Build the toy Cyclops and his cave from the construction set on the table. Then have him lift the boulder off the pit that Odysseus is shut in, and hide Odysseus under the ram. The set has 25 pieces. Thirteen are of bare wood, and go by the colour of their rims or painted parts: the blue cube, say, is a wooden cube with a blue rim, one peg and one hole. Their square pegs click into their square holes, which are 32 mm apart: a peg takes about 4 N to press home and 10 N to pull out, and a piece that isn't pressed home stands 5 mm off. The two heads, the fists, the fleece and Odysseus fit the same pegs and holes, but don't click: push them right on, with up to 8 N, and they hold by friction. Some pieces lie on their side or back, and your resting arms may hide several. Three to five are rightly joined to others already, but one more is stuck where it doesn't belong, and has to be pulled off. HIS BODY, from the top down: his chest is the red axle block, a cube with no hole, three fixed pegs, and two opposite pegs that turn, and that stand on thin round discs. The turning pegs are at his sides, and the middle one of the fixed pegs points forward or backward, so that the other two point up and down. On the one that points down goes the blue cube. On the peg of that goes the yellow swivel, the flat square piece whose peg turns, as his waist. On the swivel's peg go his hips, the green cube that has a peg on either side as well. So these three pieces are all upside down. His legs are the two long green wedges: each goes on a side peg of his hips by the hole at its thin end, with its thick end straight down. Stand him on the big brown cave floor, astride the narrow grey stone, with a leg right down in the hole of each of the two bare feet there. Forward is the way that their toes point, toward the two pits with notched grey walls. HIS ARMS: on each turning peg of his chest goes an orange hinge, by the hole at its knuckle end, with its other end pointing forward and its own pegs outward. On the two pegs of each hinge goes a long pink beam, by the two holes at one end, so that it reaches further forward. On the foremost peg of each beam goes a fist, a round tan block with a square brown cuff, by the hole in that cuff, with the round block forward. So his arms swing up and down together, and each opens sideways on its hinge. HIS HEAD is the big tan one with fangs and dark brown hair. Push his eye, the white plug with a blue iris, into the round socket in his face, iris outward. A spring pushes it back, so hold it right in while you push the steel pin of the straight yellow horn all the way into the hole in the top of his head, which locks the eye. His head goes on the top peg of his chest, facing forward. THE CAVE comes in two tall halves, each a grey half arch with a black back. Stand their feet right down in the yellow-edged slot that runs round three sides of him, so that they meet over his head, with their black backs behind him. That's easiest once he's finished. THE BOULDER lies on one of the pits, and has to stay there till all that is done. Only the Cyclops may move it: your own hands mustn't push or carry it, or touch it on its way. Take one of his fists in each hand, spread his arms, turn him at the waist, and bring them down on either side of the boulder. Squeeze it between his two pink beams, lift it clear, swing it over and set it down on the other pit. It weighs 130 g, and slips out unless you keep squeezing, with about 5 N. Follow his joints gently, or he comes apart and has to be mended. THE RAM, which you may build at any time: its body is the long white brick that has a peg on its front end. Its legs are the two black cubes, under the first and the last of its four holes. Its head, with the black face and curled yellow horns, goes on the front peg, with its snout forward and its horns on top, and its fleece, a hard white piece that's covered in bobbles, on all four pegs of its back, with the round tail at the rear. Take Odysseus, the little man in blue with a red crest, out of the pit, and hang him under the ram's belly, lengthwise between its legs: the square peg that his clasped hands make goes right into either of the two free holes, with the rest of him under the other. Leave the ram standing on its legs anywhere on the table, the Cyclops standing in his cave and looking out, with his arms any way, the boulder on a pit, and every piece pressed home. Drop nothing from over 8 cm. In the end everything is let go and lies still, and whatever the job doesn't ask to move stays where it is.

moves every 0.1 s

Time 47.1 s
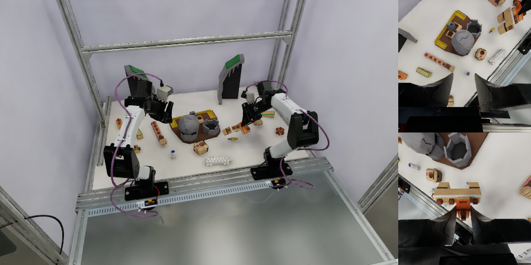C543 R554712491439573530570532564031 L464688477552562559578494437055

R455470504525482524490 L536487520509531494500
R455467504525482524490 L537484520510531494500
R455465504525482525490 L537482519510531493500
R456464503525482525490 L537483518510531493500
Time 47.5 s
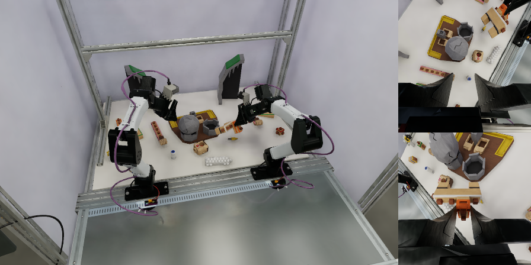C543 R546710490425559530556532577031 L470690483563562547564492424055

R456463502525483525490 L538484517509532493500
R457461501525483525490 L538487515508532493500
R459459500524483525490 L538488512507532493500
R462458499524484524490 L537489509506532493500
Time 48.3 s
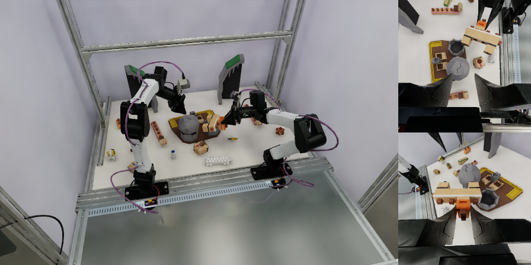C543 R527704489405523519523520595031 L485691499580558515520497402054

R479466497516490516490 L527490494501520492500
R481466496516491516490 L525490491500518492500
R482469494515491515490 L526490494500517492500
R486473494512492512490 L523491493499514492500
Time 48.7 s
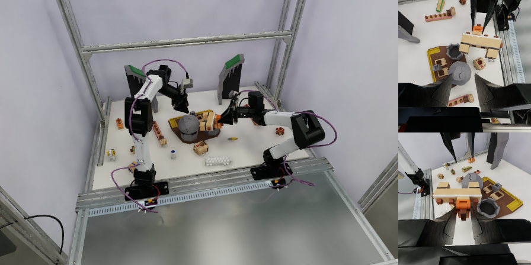C543 R523702489402514514516514598031 L489692500582557505507499400054

R488472495511493511490 L521493491498512492500
R489473495511494511490 L520491490498510492500
R489474494511494511490 L522490491499510492500
R489476493511494511490 L523491492499510492500
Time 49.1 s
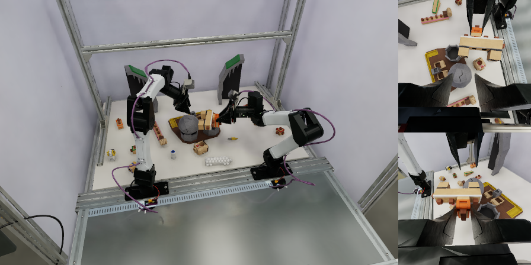C543 R520700489401508511511510599031 L491693501582557501502499400054

R489476493511494510490 L523492492499510492500
R491477493510495509490 L520491492498509492500
R493478494508496508490 L518490492498507492500
R496479494507497507490 L516488491498506492500
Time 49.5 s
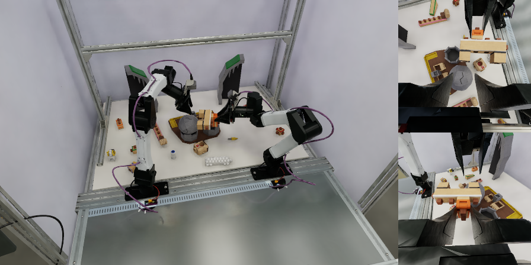C543 R519699489400504508508507599031 L493694501582557498498499400054

R497481495506497506490 L515487490498505492500
R497482495506498506490 L515487490498505492500
R497483495505498505490 L515487490498505492500
R497483495505498505490 L515487490498505492500
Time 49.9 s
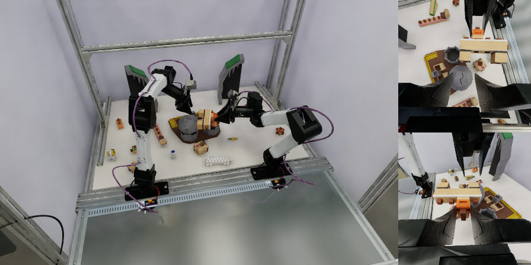C543 R518698489400503507508506600031 L493694501582557498498499400054

R497484495505498505490 L514487490498505492500
R497484495505498505490 L513488491498505493500
R497484495505498505490 L509491494499504494500
R497484495505498505490 L506494496499503495500
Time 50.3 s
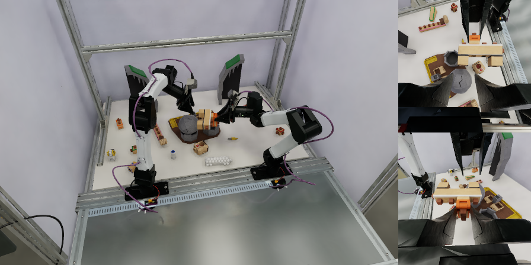C543 R518698489400503507508506600031 L495692500584554496496499400054

R497484495505498505490 L505496496498502496500
R498485496505498505490 L505496496498502496500
R499487497504499504490 L505496497498502496500
R500490498503500503490 L505496497498502496500
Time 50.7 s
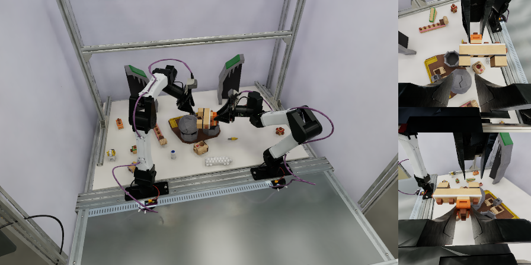C543 R518696488400500506506504600031 L495691500584554495495499400054

R500493499 L505497497498502496500
R501494499 L505496497498502497500
R501494499 L505496497499502497500
R501494499 L504496497499501497500
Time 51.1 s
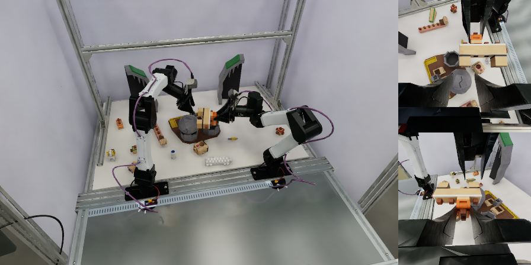C543 R518696487400500505505504600031 L495691500584553495495499400054

R501494500 L504497497499501497500
R501494500 L504497497498501497500
R501494500 L504497496498502497500
R501494500 L504497496498502497500
R501494500 L504497496498501497500
R501494500 L505497497499501497500
R500496500 L505497497499501497500
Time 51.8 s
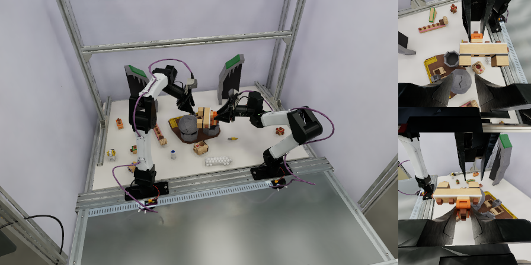C543 R518695487400499505505503600031 L495691500584553495495499400054

R500498500 L504497496498501497500
L504497496498501497500
L504497496498502497500
L504497496498501497500
L504497496498501497500
L504497497498501497500
L504497496498501497500
L504497496498502497500
L504497496498502497500
L504497496498501497500
L504497497499501497500
L504497497499501497500
L504497496498501497500
L504497496498501497500
L504497496498501497500
L504497496498501497500
L504497496498501497500
L504497496498501497500
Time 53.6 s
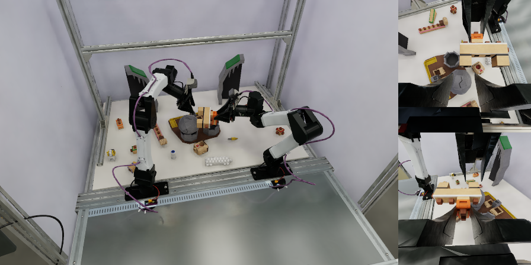C543 R518694487400498505505502600031 L496691499585553495495499400054

L503498497498501498500
L502499497
L501500498
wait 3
L507503498
L513505498
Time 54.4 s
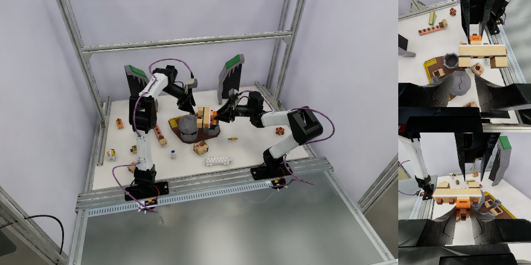C543 R518694487400498505505502600031 L497691499586551493494498400054

L512506498
L512507499500500499500
L509506502
L509505503
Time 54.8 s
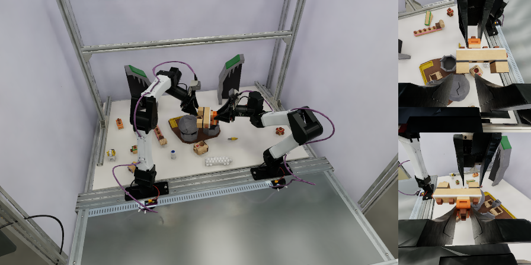C543 R518694487400498505505502600031 L500693498586551491492496400054

L507501502
L507500502
L506500502
L507501501
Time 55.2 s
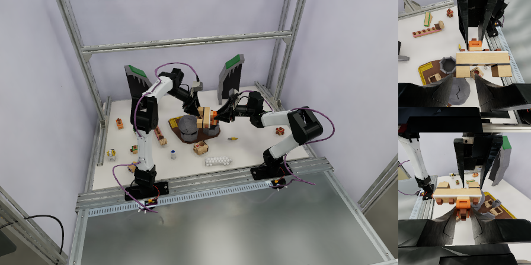C543 R518694487400498505505502600031 L503695498586550491492495400054

L508500501
L506499501502498500500
L502498502503498500500
L500497503503498500500
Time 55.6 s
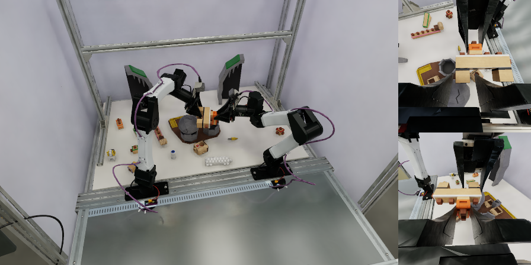C543 R518694487400498505505502600031 L506696497586550490492494401054

L498497502503498500500
L498496502503498500500
L498496502503498500500
L498496501503498500500
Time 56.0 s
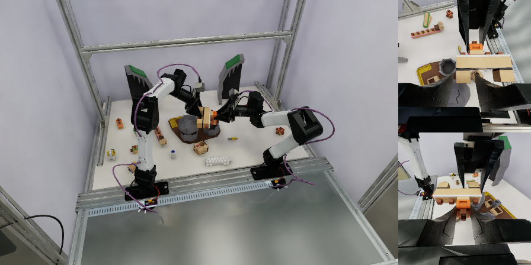C543 R518694487400498505505502600031 L506696498586550490492494400054

L498495501503498500500
L497495501503499500500
L497494501504499500500
L497494501504499500500
L498494501504499500500
L497494501504499500500
L497494501504499500500
L497494501504499500500
L498494501504499500500
L497494501504499500500
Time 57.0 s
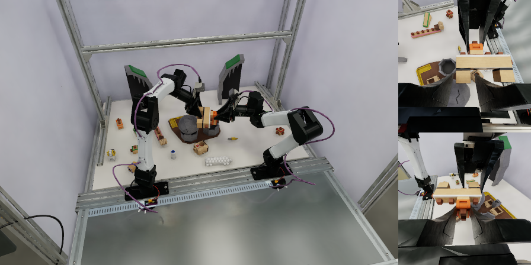C543 R518694487400498505505502600031 L506696497586550491492494400054

L498495501504499500500
L498496501503499501500
L498497502503499501500
L498498502
L498498502
L498498502
L498498502
L498498502
L498498502
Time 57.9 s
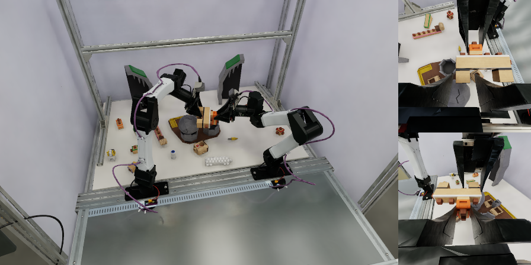C543 R518694487400498505505502600031 L506695497587549491492495400054

L498498502
L498500502
L498502501
L498503501
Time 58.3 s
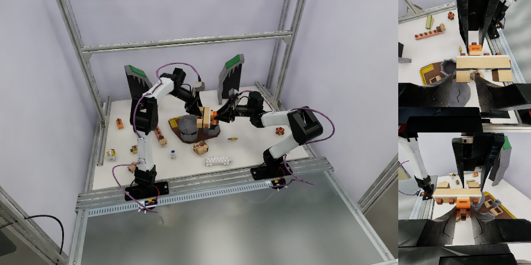C543 R518694487400498505505502600031 L506694497587549492493497400054

L498503501
L499502501
L499502501
L499502501
L499502501
L499502501
L499502501
L499502501
L499502501
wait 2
L499501500499499500460
L500501500499500500460
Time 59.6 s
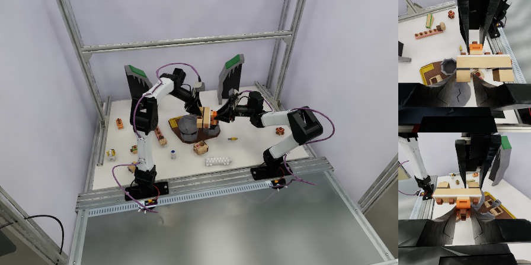C543 R518694487400498505505502600031 L505695498586550493493497400037

L500500500500500500460
L500500500500500500470
L500500500500500500470
L500500500500500500470
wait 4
R503501501 L492503502499498502490
R505501501499501499490 L484506504499496505490
R507502502 L478509506499494508490
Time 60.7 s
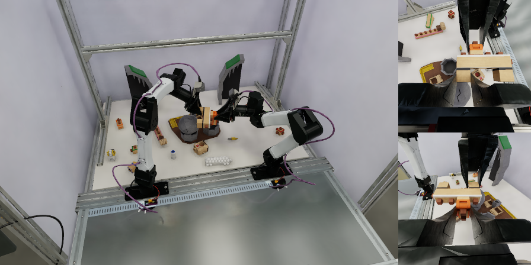C543 R518694487400498505505502600031 L505695498586550493493497400031

R508504501499502499490 L472513507499493510490
R510505502498502499490 L465516509499492513490
R512506502498503499490 L459518511499490515490
R514507503497503498490 L452522514499488517490
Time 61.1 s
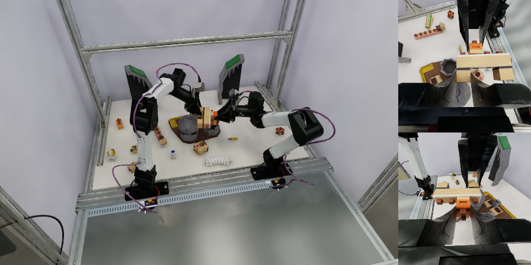C543 R519695487400499507507503600031 L503696498585553494495497400031

R516508504497503498490 L445525516498486520490
R511502501 L462516509498492512490
R507505497498498499490 L489503497499501503490
R506507496497497498490 L505495491499506496490
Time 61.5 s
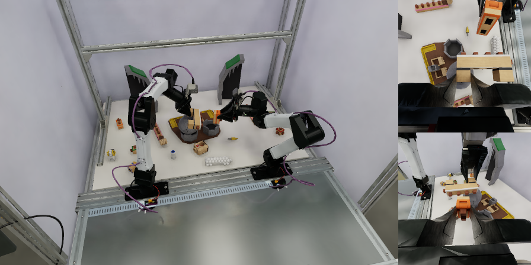C543 R522694488400498509509501600031 L491701502577563502506497400031

R507507496497497498490 L510490491499507492490
R505506496497498498490 L511490492499506492490
R505506496497498499490 L513487491499506490490
R504507496497498498490 L515486491499507490490
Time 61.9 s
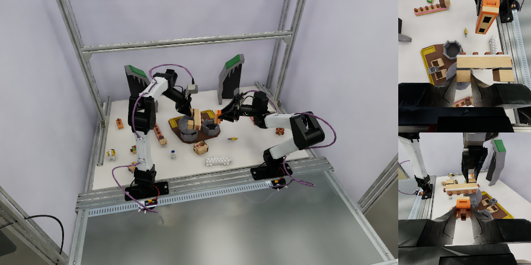C543 R523693487400497508508500600031 L492700501579562501503498400031

R505507497497498498490 L516486491499507489490
R505506498497498499490 L516485490499507489490
R505506498497498499490 L517484490498507489490
R505506497497498499490 L516484490499508489490
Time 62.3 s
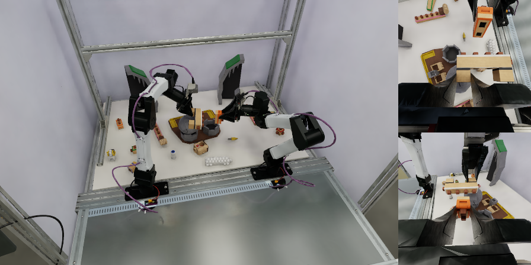C543 R524693487400497507507500600031 L494699500581558499500498400031

R504506497498498499490 L515485491499507489490
R503505498498499499490 L513486493499506490490
R503505499 L511488495498505492490
R503505499 L510489495498504493490
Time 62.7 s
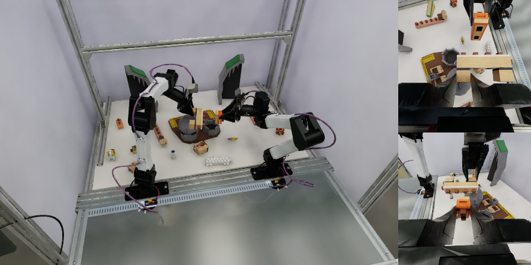C543 R524693486400497506506500600031 L495697499583555496496498400031

R503506499497499498490 L509490496498504494490
R503506500497499498490 L509490496498503494490
R502506500497500498490 L509491496498503494490
R502507500497500498490 L509491496498503494490
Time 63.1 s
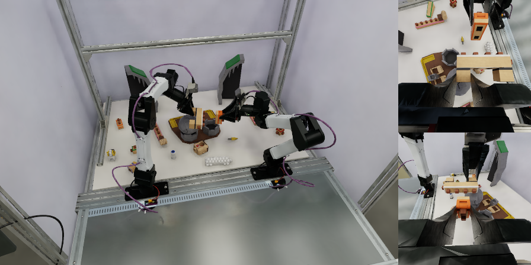C543 R524693486400497505505500600031 L495697499583555496496498400031

R502506500497500498490 L509491496498503494490
R502507500497500498490 L509491496498503494490
R502507500497500498490 L509491496498503494490
R502507501497500498490 L509491496498503494490
R502507500497500498490 L509491496498503494490
R502507500497500498490 L508492497498503494490
R502507500497500498490 L505494498499502496490
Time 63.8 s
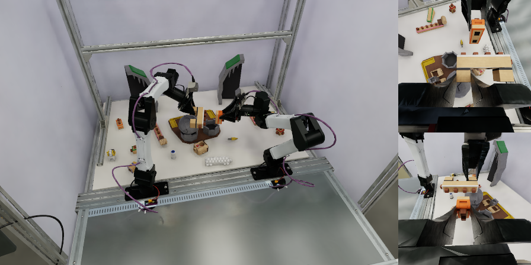C543 R524692486400497505505499600031 L497695498585552494494499400031

R502507500497500498490 L503498499498501498490
R502508500497500498490 L501502500
R502507501497500498490 L501502500
R501505501 L501502500
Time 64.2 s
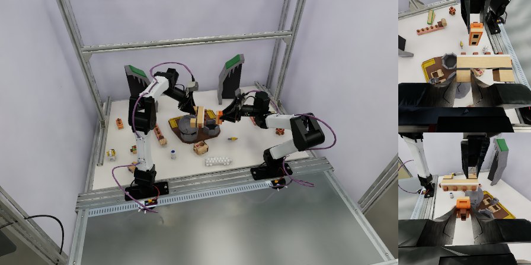C543 R525693486400498505505501600031 L498694498586551494494498400031

R501504501 L501503500
R501504500 L500503500
R501503501 L500503500
R501503501 L500503500
R501503501 L500503500
R501503501 L500503501
R501503501 L500503501
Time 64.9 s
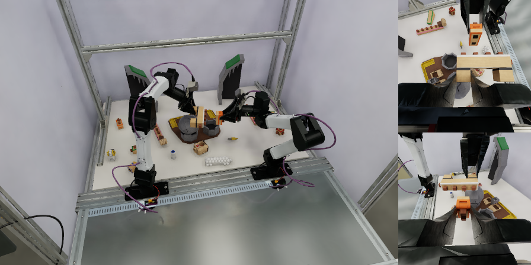C543 R525694486400498506506502600031 L498694498586551494494498400031

R500503500 L500503501
R500502500
R500502500
hold
